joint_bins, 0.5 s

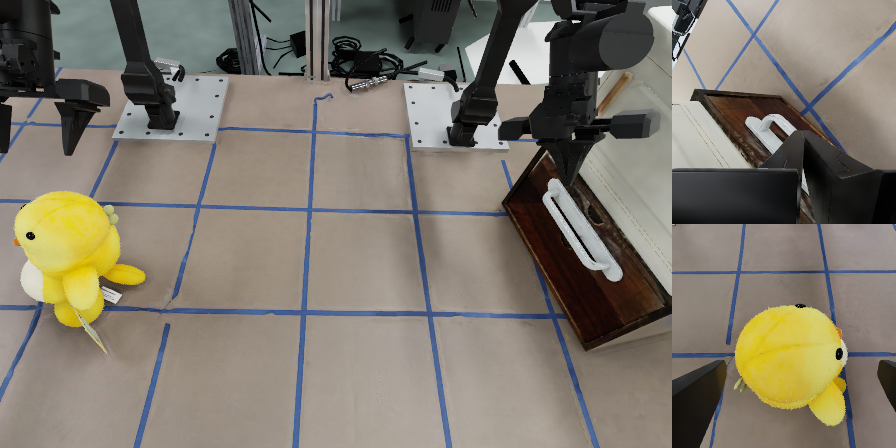R joints 1 71 73 -44 0 0, 353 -371 286, 74 1 -67, 2 -100 0, 86. L joints -3 80 85 -58 -14 47, 355 397 278, 60 21 -77, -52 -64 -57, 0. Camera 728 45 690, -55 2 -83, -3 100 4

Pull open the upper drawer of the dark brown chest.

128 128 128 128 128 128 255 133 156 148 92 114 168 0
